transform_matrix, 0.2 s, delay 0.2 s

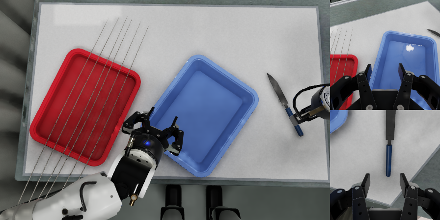R 389 -270 104, -10 -5 -99, 43 -90 0, 56. L 373 123 187, 66 -28 -69, -39 -92 0, 59. Camera 290 113 837, 15 1 -99, 2 -100 -1
right matrix: 0.898 0.428 -0.104 0.389 0.425 -0.904 -0.054 -0.270 -0.117 0.004 -0.993 0.104; gripper: 0.056
left matrix: 0.641 -0.388 0.662 0.373 -0.267 -0.922 -0.281 0.123 0.719 0.003 -0.695 0.187; gripper: 0.059

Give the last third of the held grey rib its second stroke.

right matrix: 0.899 0.428 -0.096 0.379 0.426 -0.904 -0.048 -0.272 -0.108 0.003 -0.994 0.130; gripper: 0.060
left matrix: 0.641 -0.387 0.663 0.374 -0.268 -0.922 -0.279 0.124 0.719 0.001 -0.695 0.186; gripper: 0.060
